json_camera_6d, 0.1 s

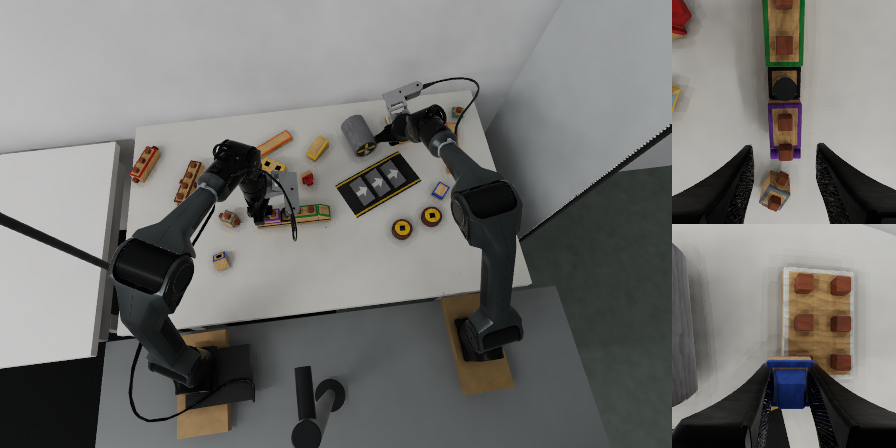R 172 -241 1025, 4 -2 100, 94 -35 -4, 30. L -173 -42 891, 2 37 93, 12 92 -37, 49. Camera 908, -2 -37 -93
{"right": {"position": [0.172, -0.241, 1.025], "rotation": [-0.348, -0.938, -0.009, 0.937, -0.347, -0.042], "gripper": 0.030}, "left": {"position": [-0.173, -0.042, 0.891], "rotation": [0.993, -0.116, 0.025, 0.117, 0.922, -0.369], "gripper": 0.049}}

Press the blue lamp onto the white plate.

{"right": {"position": [0.174, -0.255, 1.013], "rotation": [-0.335, -0.941, -0.051, 0.942, -0.333, -0.046], "gripper": 0.000}, "left": {"position": [-0.173, -0.042, 0.891], "rotation": [0.993, -0.117, 0.025, 0.117, 0.922, -0.370], "gripper": 0.049}}
